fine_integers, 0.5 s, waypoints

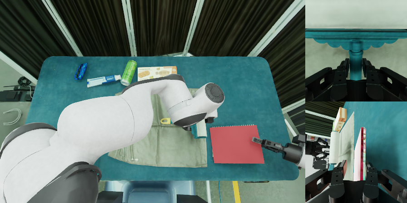R 374 -485 88, 39 83 -39, 2 -44 -90, 35. L 458 -142 90, -1 13 -99, -100 -5 1, 26. Camera 250 -5 867, 36 1 -93, 4 -100 0
37446,-48534,8850,-19853,2389,-4191,3528,45756,-14196,9043,-22045,21072,1525,2608

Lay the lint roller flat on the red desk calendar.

37443,-48617,9243,-19869,2413,-4190,3536,45740,-14190,9049,-22049,21071,1523,41
